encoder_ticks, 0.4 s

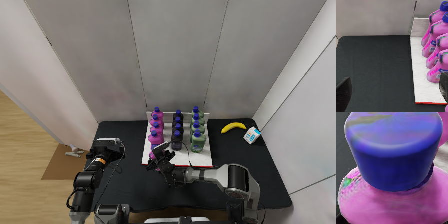R joints 72 111 -74 -64 40 87, 263 108 156, 67 32 -67, 48 -88 5, 73. L joints -2 38 -44 0 42 -1, 237 302 321, 83 -2 -55, 0 -100 3, 99. Camera -115 41 975, 65 0 -76, -2 -100 -2
2870,3316,1201,1324,2499,3041,73,2030,2481,1553,2044,2531,2031,99

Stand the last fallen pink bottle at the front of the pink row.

2917,3484,947,1318,2747,3186,32,2055,2507,1542,2039,2586,2062,100
